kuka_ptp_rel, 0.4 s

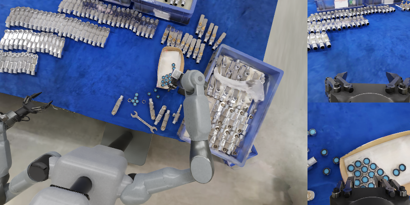R joints 58 42 -93 71 42 -29 -75, 590 -262 118, 10 27 -96, 98 -20 4, 44. L joints 133 -49 -112 -122 -52 36 50, 292 450 120, 75 -32 -58, -37 -93 3, 89. Camera 398 -209 1053, 4 1 -100, 26 -97 0

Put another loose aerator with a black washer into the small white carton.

R: PTP_REL {A1 4.27, A2 -10.13, A3 -2.51, A4 16.36, A5 -1.07, A6 0.93, A7 0.48}
R: GRIP(44.0)
